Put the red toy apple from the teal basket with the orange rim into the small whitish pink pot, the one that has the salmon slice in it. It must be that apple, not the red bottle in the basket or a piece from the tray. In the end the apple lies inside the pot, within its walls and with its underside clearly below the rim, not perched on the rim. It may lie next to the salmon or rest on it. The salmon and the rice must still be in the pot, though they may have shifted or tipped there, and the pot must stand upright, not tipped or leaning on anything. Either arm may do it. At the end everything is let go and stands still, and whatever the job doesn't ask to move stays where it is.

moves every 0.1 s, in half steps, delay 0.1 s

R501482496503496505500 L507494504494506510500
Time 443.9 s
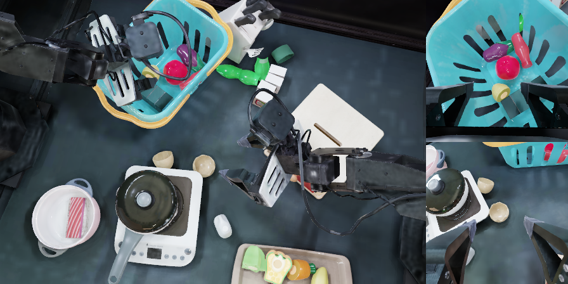C573 R505648291426562525549525583062 L469650340544579544468468589062

R501462494507492513500 L514486509488512517500
R504444491514486517500 L525474517482510519500
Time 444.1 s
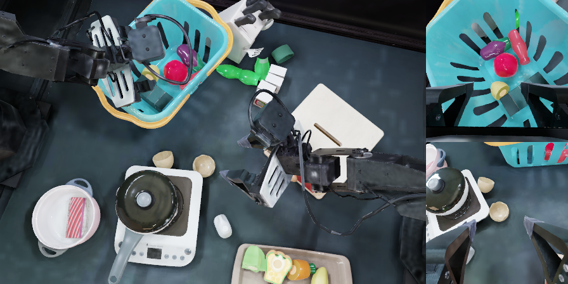C573 R505647291425562524548525584062 L468650339541582540474468591062

R509436494521486518500 L527470518479508517500
R514438497524484515500 L529468518480508519500
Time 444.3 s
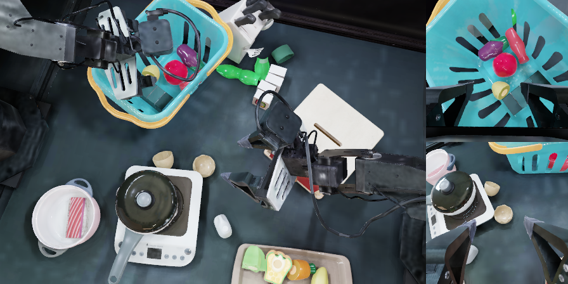C573 R505643290421557523543523587062 L470649340536587534481471594062

R516438496524486515500 L530468515480508519500
R512458499517490510500 L523474511486504510500
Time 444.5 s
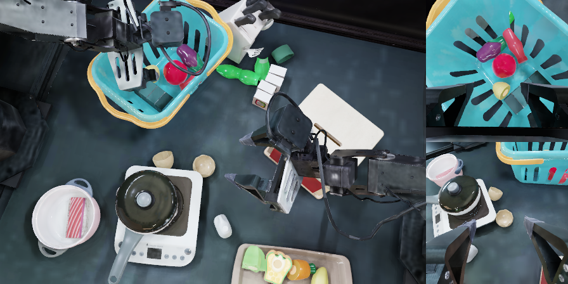C573 R506638289418552523537518591062 L472648341531591528487475596062

R512464497518490508500 L521476511487504507500
R512466497520490507500 L523476511488506509500
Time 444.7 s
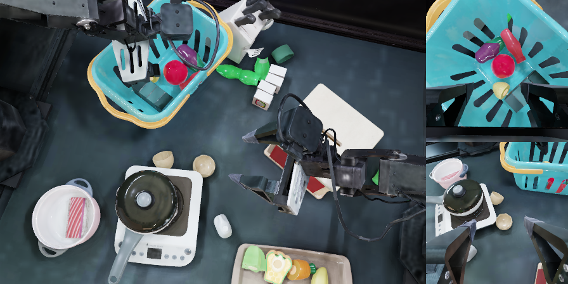C573 R507635288416549523534516593062 L473647342527593524490478597062

R512462499520490507500 L522474513488506511500
R508472500512494507500 L517478512493502504500
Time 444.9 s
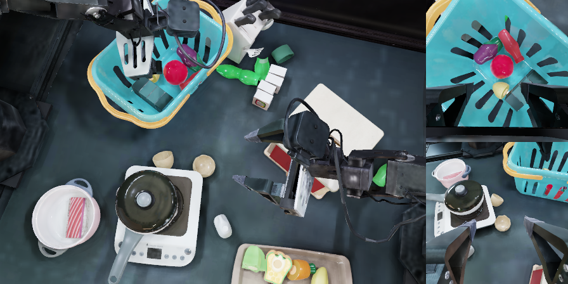C573 R508632287414546522530509595062 L474646342523596519495482598062

R509478502512496505500 L517478510494500501500
R509480502513496503500 L517478510496502501500
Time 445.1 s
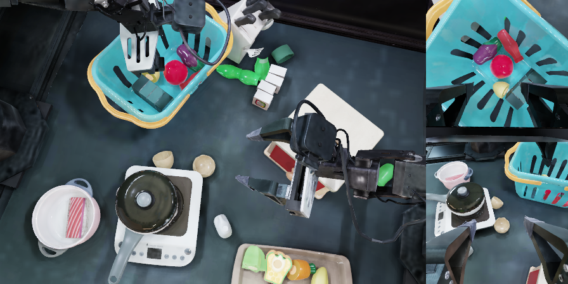C573 R509630287413544522527506596062 L475645342520597516497485599062

R508478500514496505500 L517476512496502501500
R506478501514494505500 L517478512495502503500
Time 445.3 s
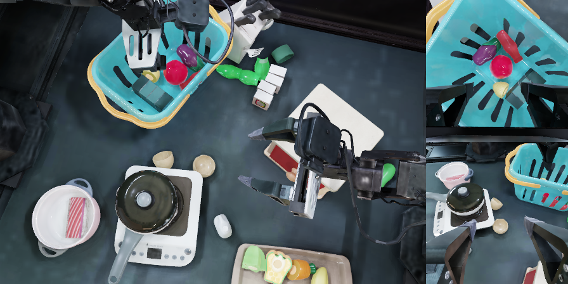C573 R510629287412543523526502597062 L476644343519597514498486599062

R508480500511494504500 L515478513495502503500
R509480502511496504500 L515478513495502503500
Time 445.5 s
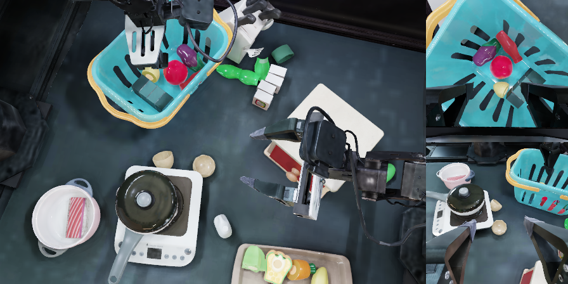C573 R510628286412541522524498597062 L477644343516598512500488599062

R505486503507498504500 L513480509
R503492503 L511482510
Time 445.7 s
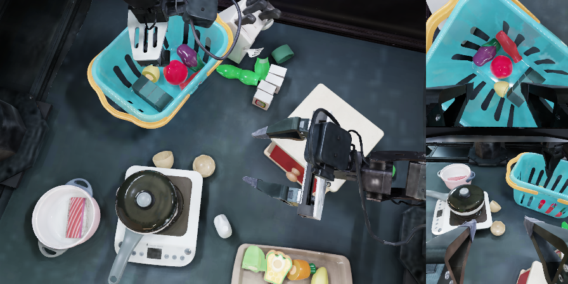C573 R511626286411540522522495597062 L477643344514598510501489599062

R501494504 L510484508501498494500
R501494506 L510484508501498494500
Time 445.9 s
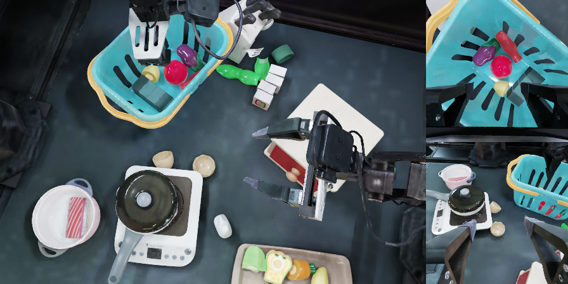C573 R511626286411539522521495598062 L477643344514599510502490599062

R501496504 L510484506501498494500
R499494506 L508484508501498494500
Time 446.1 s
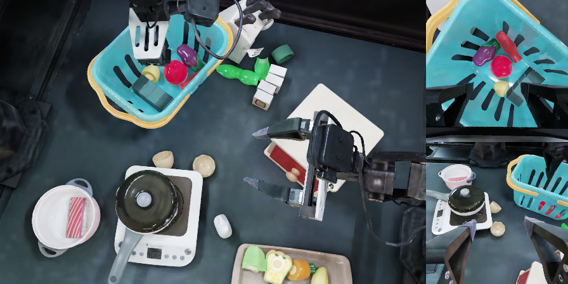C573 R511626286411539522522495598062 L477643344514599510502490599062

R499494504 L508486506
R499498504 L505488505
